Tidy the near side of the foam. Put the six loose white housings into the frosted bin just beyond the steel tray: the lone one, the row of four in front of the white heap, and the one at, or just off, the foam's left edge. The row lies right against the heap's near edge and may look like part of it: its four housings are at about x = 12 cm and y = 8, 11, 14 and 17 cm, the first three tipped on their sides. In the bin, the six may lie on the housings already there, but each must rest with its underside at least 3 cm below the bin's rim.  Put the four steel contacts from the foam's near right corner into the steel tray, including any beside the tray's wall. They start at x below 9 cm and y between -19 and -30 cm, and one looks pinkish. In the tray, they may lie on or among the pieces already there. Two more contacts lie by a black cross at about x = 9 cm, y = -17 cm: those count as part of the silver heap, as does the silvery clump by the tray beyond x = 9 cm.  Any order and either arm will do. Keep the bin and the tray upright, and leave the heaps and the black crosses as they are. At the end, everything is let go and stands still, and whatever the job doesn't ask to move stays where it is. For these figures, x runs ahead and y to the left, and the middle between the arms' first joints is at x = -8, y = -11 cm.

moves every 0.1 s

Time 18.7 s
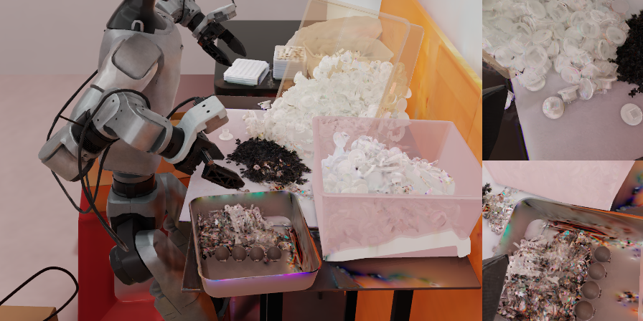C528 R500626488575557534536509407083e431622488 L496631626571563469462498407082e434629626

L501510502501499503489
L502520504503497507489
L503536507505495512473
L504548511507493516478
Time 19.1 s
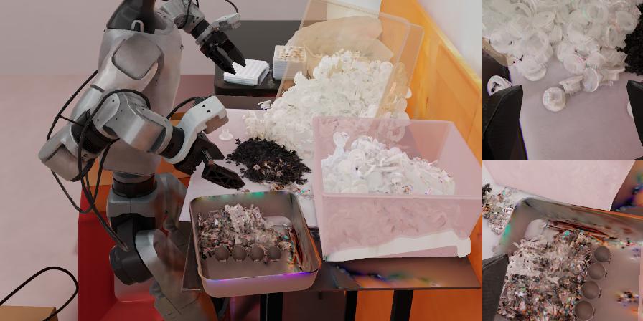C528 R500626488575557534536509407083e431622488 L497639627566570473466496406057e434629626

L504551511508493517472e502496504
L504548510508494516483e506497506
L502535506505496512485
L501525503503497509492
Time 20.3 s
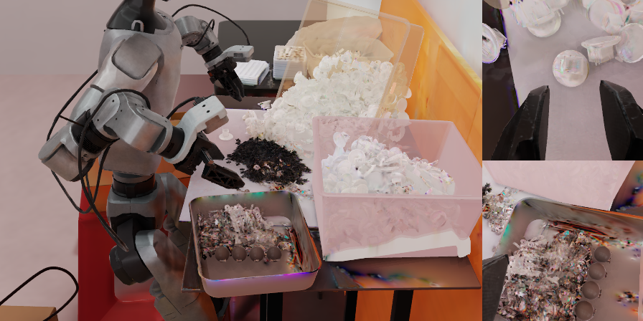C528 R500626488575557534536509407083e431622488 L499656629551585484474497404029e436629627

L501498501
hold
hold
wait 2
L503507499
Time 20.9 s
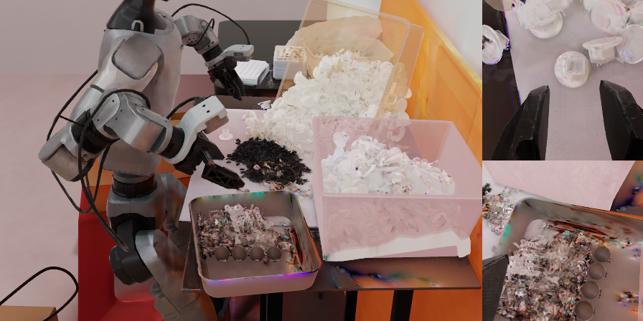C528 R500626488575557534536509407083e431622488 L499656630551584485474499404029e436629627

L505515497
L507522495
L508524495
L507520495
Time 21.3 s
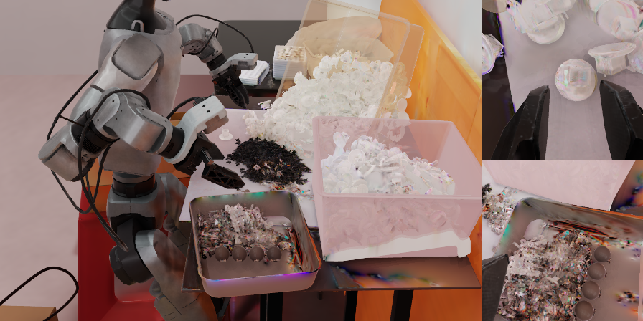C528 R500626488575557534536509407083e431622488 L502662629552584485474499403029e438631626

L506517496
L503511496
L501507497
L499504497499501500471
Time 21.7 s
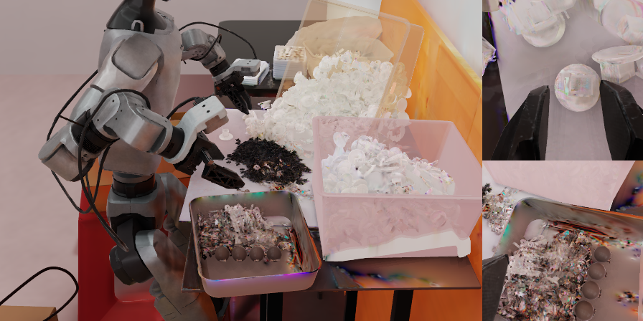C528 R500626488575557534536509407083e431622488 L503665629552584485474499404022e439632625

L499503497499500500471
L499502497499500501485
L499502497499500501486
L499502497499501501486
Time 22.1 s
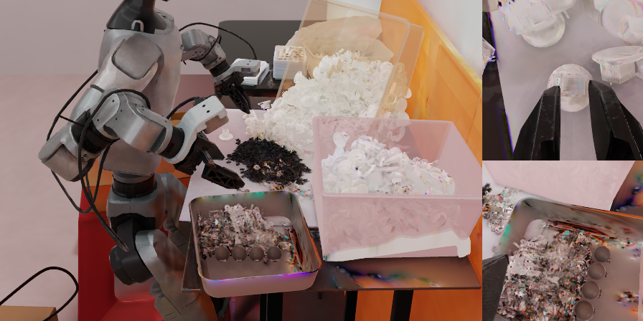C528 R500626488575557534536509407083e431622488 L503665629552584486474499403015e439633625

L499502498
L499502498
L499502499
L499501499
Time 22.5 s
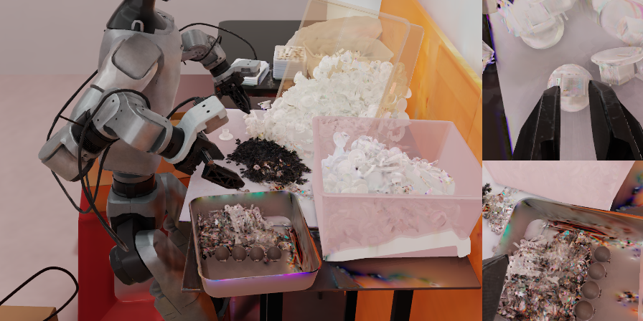C528 R500626488575557534536509407083e431622488 L504665628552584485473500404015e439632625

hold
L499501499
L499501499
hold
L497488499
L496476499
L504464490497504496490
L513459479496509492490
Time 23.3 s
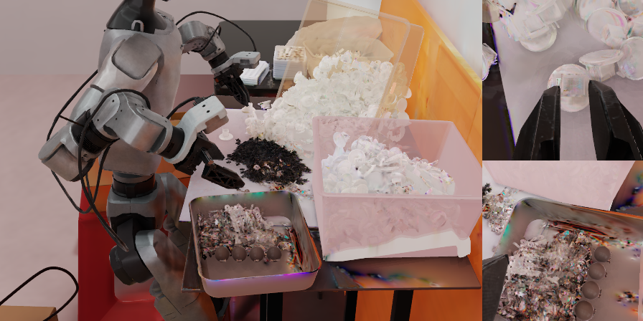C528 R500626488575557534536509407083e431622488 L503658626551584482471497404015e441631627

L524462461492516489490
L531466449490521487490
L534469439489522487490
L533471435490522489490
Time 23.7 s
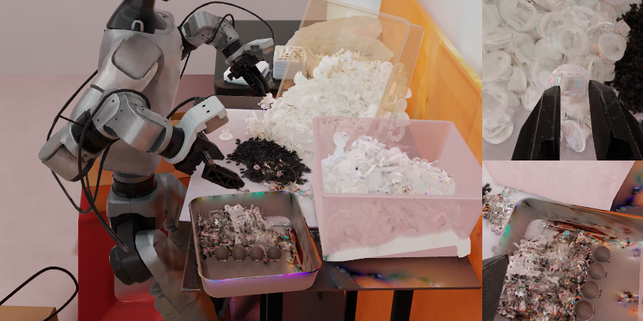C528 R500626488575557534536509407083e431622488 L515645609557572460449493414015e453632628

L533472434492520491490
L532474433492519492490
L533474433494514495490
L534475433496511497490
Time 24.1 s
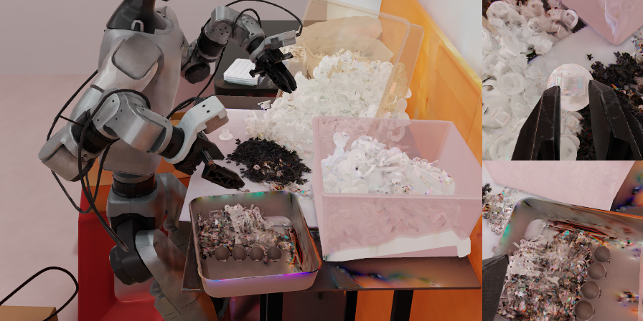C528 R500626488575557534536509407083e431622488 L528634587556560443432494427015e475632623

L535475432499506500490
L532477430499504503490
L531477430500501505490
L534480434502498506490
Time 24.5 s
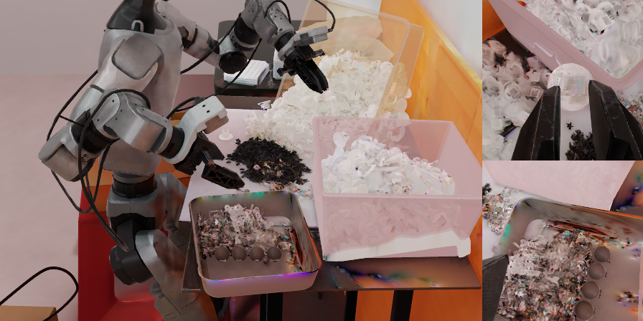C528 R500626488575557534536509407083e431622488 L542624562554561441429494429015e495622611

L531490445505493507490
L529499454508488507490
L524511465510484508490e512478455
L523517471512480507490e507477459
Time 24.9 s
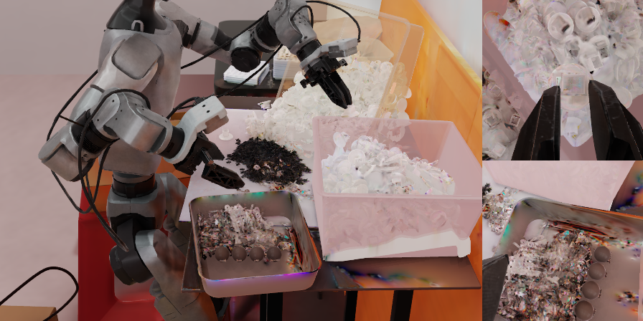C528 R500626488575557534536509407083e431622488 L551626546554572456440496420015e503613591

L518520475511481507490
L513518473509484507490
L513514485507487503490
L513512493505490501490
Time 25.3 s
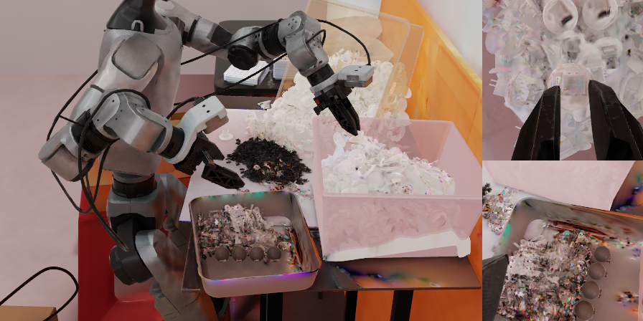C528 R500626488575557534536509407083e431622488 L554636537552582474455499411015e504608580

L511508495503495499490
L509505492501497497490
L508505493501499496490
L507504493500500496490
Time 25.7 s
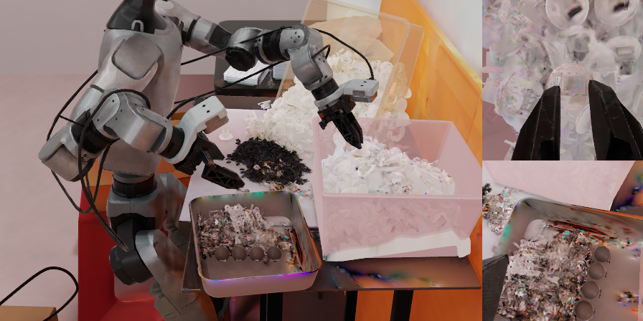C528 R500626488575557534536509407083e431622488 L556642537551583478459501409015e503607578

L506499495500500496490
L505494495499500496490
L504490494499501496514
L503489494499501497512
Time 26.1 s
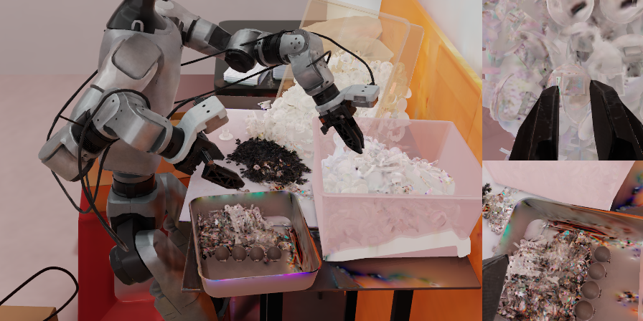C528 R500626488575557534536509407083e431622488 L557644537552583478460501408021e503608577

L503489495500501497509
L503488495500501496500
L503490496499501497500
L502493497
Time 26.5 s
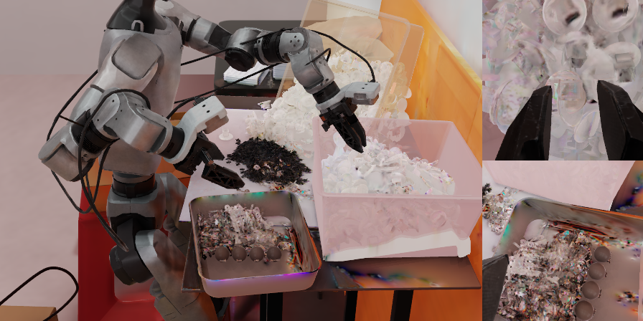C528 R500626488575557534536509407083e431622488 L557641536553582477459501409025e503607577

L501496499
hold
hold
hold
L497488501
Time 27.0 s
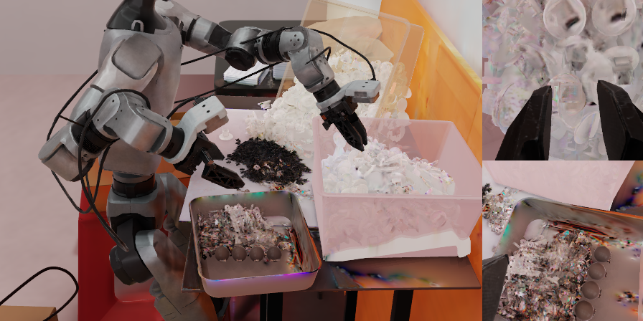C528 R500626488575557534536509407083e431622488 L557641535554581477459502409025e503607577

L495476502499501499500
L489463511492508496500
L484458519486514492500
L478458533480520487500
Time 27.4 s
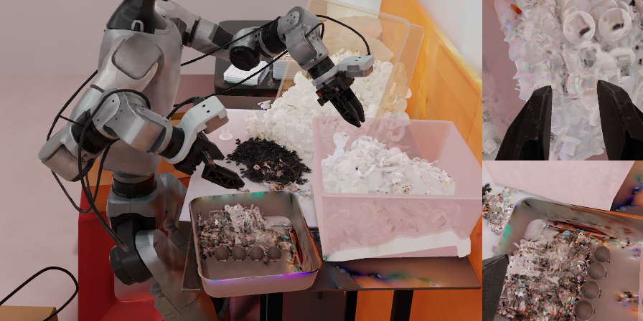C528 R500626488575557534536509407083e431622488 L555630543557575466452497412025e503611588

L468460533477526484500
L458476544481522486508
L448490544486518489508
L444503547490512494511e450523568
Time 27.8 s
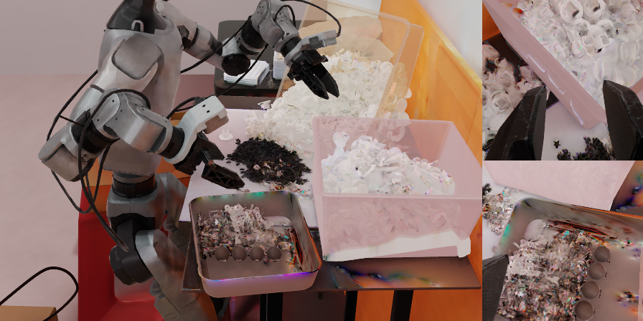C528 R500626488575557534536509407083e431622488 L541626562556559442434489425034e493623611

L446509551494508495508e437514566
L451512551497508497508
L459513555499507497505
L474515565505504497500
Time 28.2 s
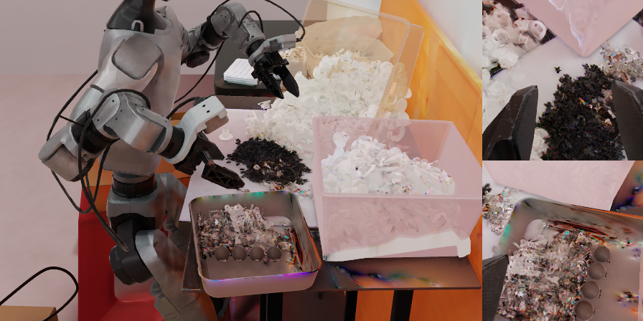C528 R500626488575557534536509407083e431622488 L523635582549559436428485432043e469624631

L483514570509504497500
L490516574513505498500
L493519577515505499500
L494520581517504500500
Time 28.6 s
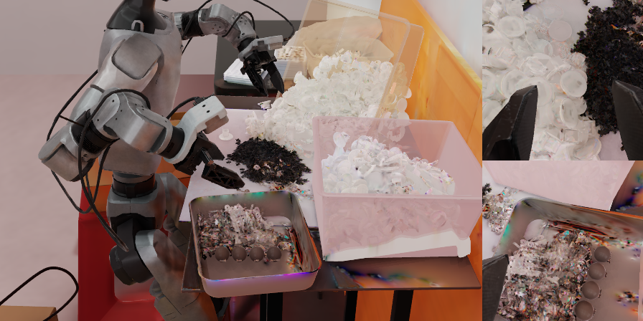C528 R500626488575557534536509407083e431622488 L517643606543568441424493436044e453617637

L491522583517504501500
L489523583517504502500
L487524583517503503500
L485524574515503504500
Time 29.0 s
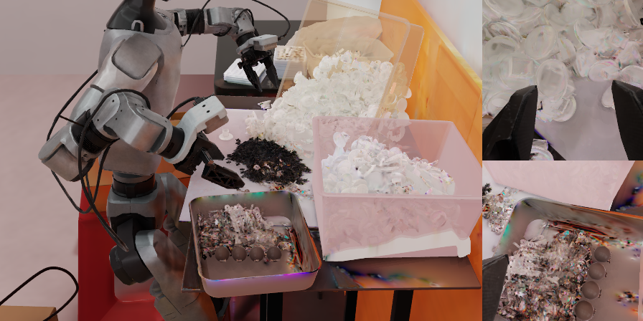C528 R500626488575557534536509407083e431622488 L514650631539578451420503440044e453614638

L485522566513502505500
L485517549509501505500
L485514537507500505500
L487509522504499504500
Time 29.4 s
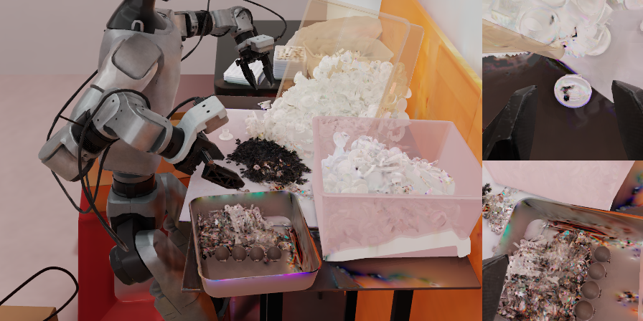C528 R500626488575557534536509407083e431622488 L512655645536583458418507444044e459615638

L491505513502498503500
L492503507501498502500
L495502506
L495501505
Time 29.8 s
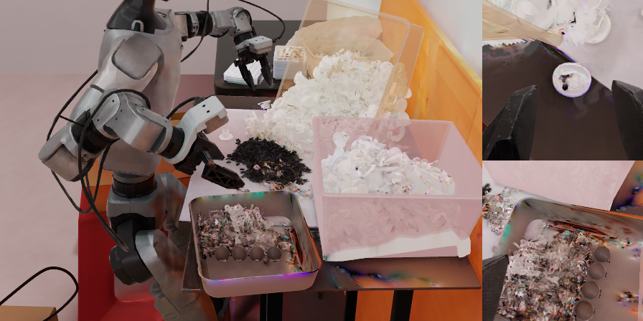C528 R500626488575557534536509407082e431622488 L511656647534584459417506444044e459615638

L496500505
L497499505
L500498503
L500499502
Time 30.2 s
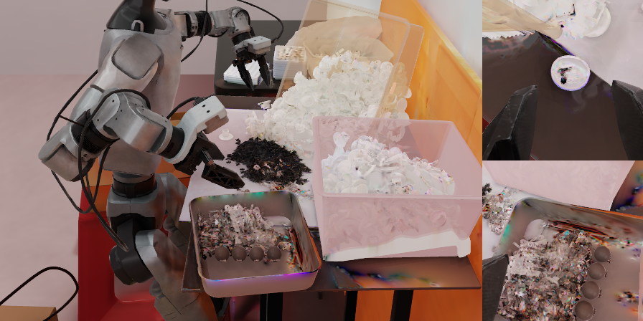C528 R500626488575557534536509407083e431622488 L510656647534585459418506443044e459615638

hold
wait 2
L502507499
L505515497
L506522495
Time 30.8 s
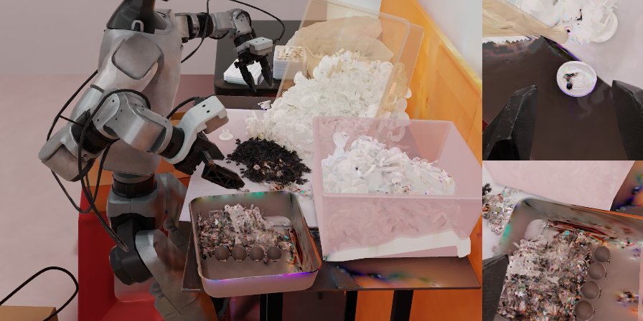C528 R500626488575557534536509407083e431622488 L512658647536584459419507442044e460616637

L504527494
L503523494
L503519494
L501512496
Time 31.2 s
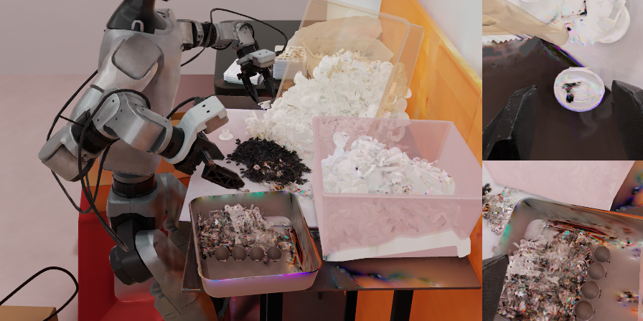C528 R500626488575557534536509407083e431622488 L513665645536584459419506442044e462619636

L500507497
L499504498501501501460
L499504498500501501460
L499504498500501501469
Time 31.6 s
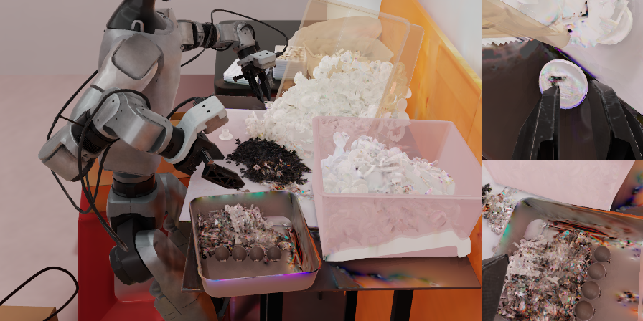C528 R500626488575557534536509407083e431622488 L514665645536584460418508443010e463619636

L498505498500500502485
L495507497499500503494
L495507497499500503495
L495508497499500503495
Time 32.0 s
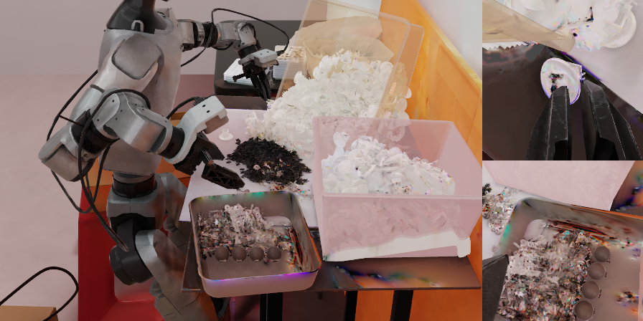C528 R500626488575557534536509407083e431622488 L515664645537584460418509443005e463619636

L495508498499500503495
L495508498499500503495
L495508497499500503495
L495508497499500503495
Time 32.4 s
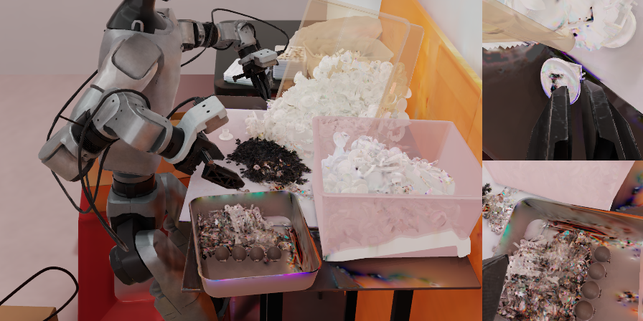C528 R500626488575557534536509407083e431622488 L515664645537584460418509443005e463619636

L495508497499500503495
L495508497500500503495
L495508497499500503495
L495508497499500503495
L495508497499500503495
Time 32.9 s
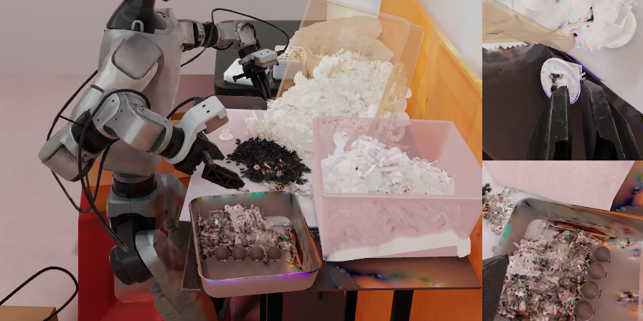C528 R500626488575557534536509407083e431622488 L515664645537584460418509443005e463619636

L495508497499500503495
L495508497499500503495
L495499500499500503539
L495489503499499503539
L495485505497492501529
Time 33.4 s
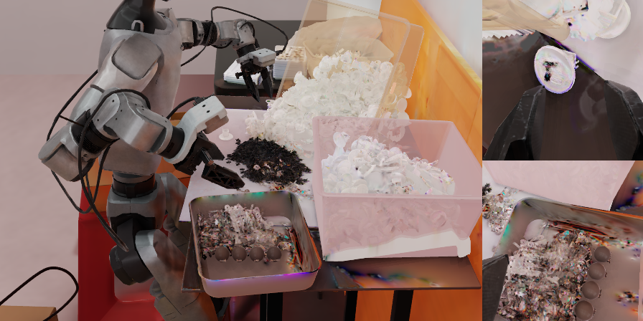C528 R500626488575557534536509407083e431622488 L512663646534585461419505441038e461618636

L500482504494485497510
L501487502492479494500
L504488501492476492500
L504490501491474492500
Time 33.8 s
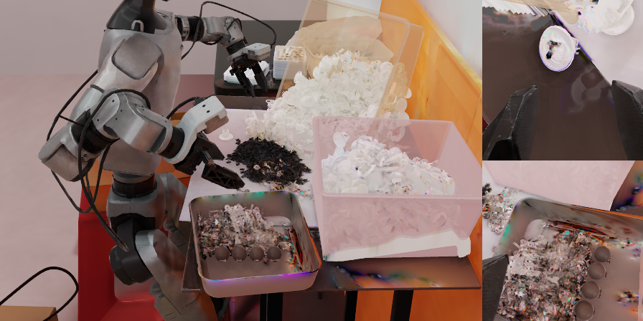C528 R500626488575557534536509407083e431622488 L510661648546582465437502423043e453616637

L505490500491474492500
L506490501492478493500
L505491501494483494500
L504493501497491496500
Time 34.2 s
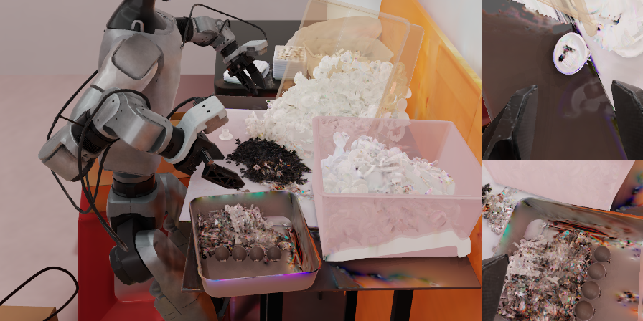C528 R500626488575557534536509407083e431622488 L510659649558576471457498410043e446617637

L502495500499496497500
L502497500
L501498500
hold
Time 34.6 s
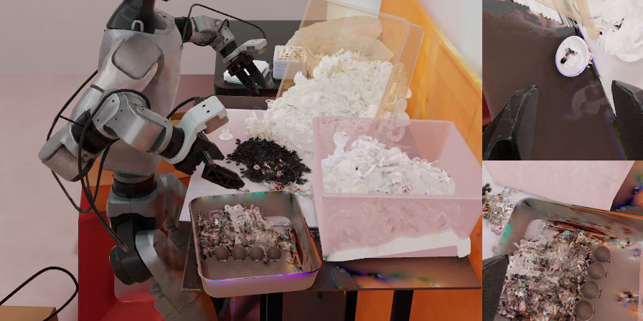C528 R500626488575557534536509407083e431622488 L511659649559576473459499409043e445617636

hold
hold
hold
hold
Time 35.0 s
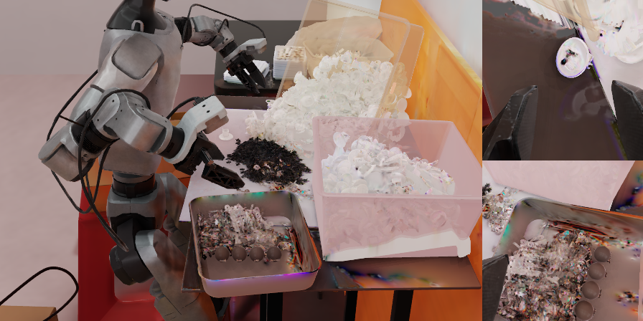C528 R500626488575557534536509407083e431622488 L511659649560575473460499409043e445618636

hold
L504504498497496501500
L508509496494492501500
L510515493491489502500
L510519492490488502500
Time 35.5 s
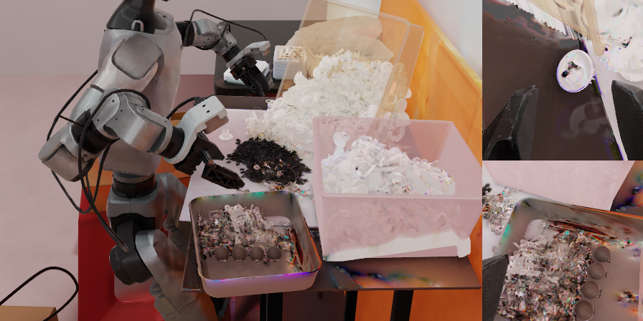C528 R500626488575557534536509407083e431622488 L514660648563573473467494406043e446620636

L510519493492490502500
L509520494495493503500
L509518495498497502500
L507517496
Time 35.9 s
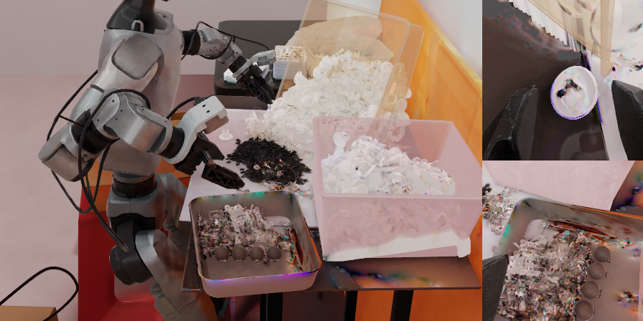C528 R500626488575557534536509407083e431622488 L518665645565571473476486404043e450624634

L503513498
L500508500501501503500
L499504500
L499503499
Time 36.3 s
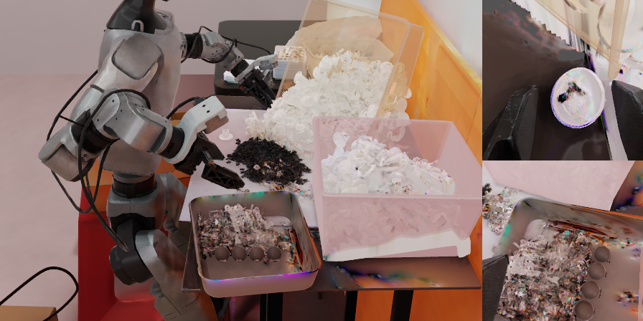C528 R500626488575557534536509407083e431622488 L519668645565571473477485404043e452625634

L498502500502501501460
L499502500502501501460
L499502500501501501469
L499502500501500501469
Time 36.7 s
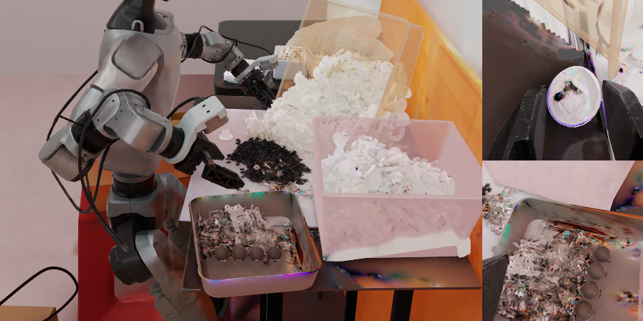C528 R500626488575557534536509407083e431622488 L519668645565572474476486404032e452625634

L499501500500500501469
hold
hold
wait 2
L494490501
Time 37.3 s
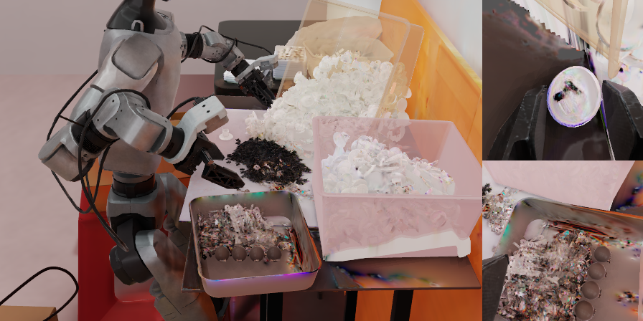C528 R500626488575557534536509407083e431622488 L519668645564572474476486404032e451624634

L489478503
L489467489499505497490
L497459474498510492490
L503458450497517489490
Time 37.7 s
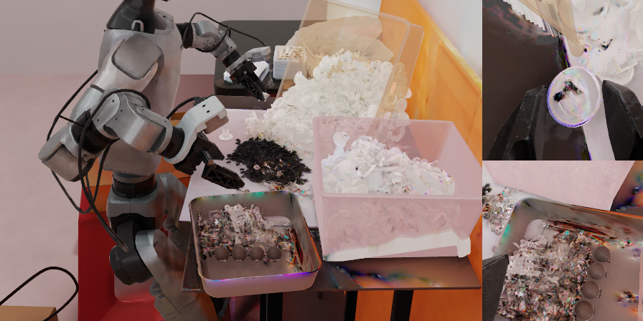C528 R500626488575557534536509407083e431622488 L513661641561573470470486406032e445620635

L506460436497521488490
L512462426497521488490
L515464424497520490490
L518466423496518491490
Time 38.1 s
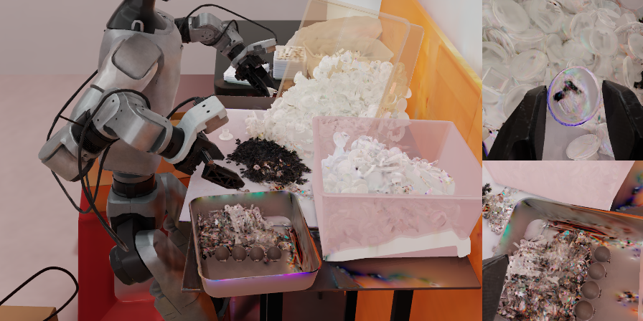C528 R500626488575557534536509407083e431622488 L518648617560565453446490417032e446620635

L518469423497517494490e535511500
L519472423497514496490e548514496
L518476423497512499490
L516482423497509502490
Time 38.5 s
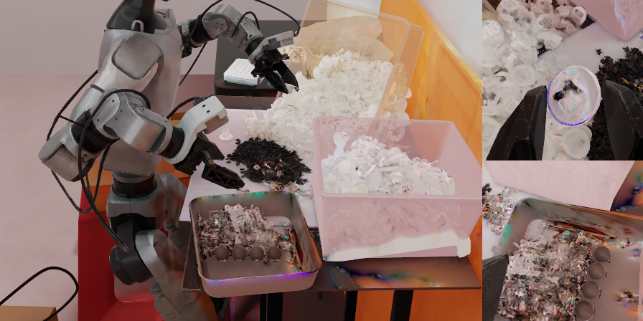C528 R500626488575557534536509407083e431622488 L527635590558558442432494427032e464623632

L516485422498507504490
L518486423499505506490
L520487426501503507490
L522485427501501507490e556484443
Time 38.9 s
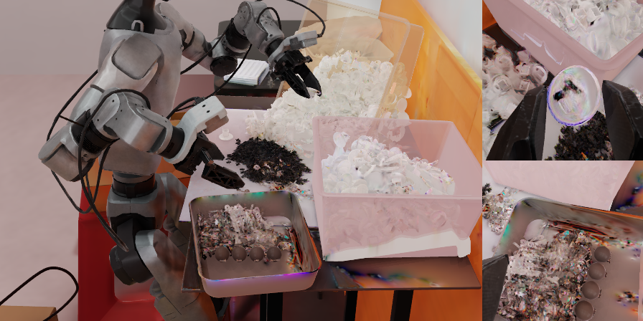C528 R500626488575557534536509407083e431622488 L536627563554557438429492430032e490625615

L524484428501500506490e544473447
L526486431499497507490
L526488431497495507490
L525498444496490509490
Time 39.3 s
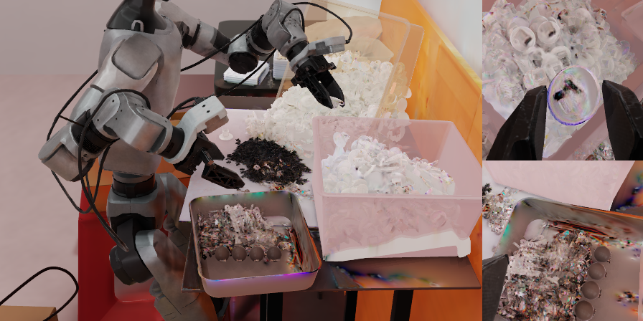C528 R500626488575557534536509407083e431622488 L545622539550561439431485429032e502616597

L524506455496487510490
L521515463494484513490
L519518468493483514490
L514519471492484514490
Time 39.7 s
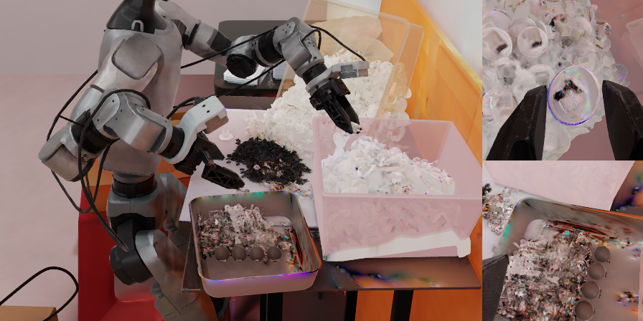C528 R500626488575557534536509407083e431622488 L551630526549567445450469419032e503614583

L514517476493484512490
L511512481494489508490
L509509485496493504490
L507506488497496501490
